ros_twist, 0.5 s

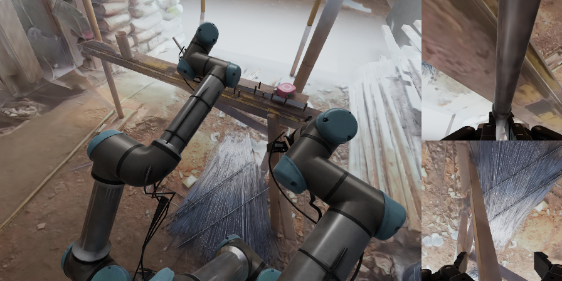R 378 -304 731, 50 0 -87, -2 100 -1, 87. L 857 55 799, 67 28 -69, -38 93 1, 15. Camera -88 -45 1284, 67 0 -74, 2 -100 2

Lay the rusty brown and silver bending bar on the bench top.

right_twist: {linear: {x: 0.000, y: 0.000, z: 0.000}, angular: {x: 0.00, y: 0.00, z: 0.00}}
right_gripper: {position: 0.087}
left_twist: {linear: {x: 0.000, y: 0.001, z: -0.045}, angular: {x: 0.00, y: 0.00, z: 0.00}}
left_gripper: {position: 0.000}
